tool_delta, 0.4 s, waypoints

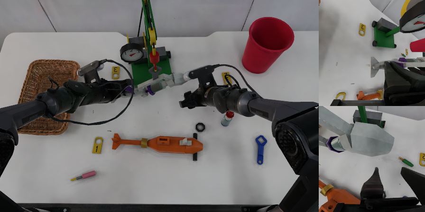R 110 760 401, -26 83 49, 92 5 40, 62. L -140 720 396, 38 78 49, 86 -50 13, 6. Camera 853, -1 90 43, 100 2 0

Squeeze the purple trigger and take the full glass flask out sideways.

R511429481526533542501 L500500500500500500494
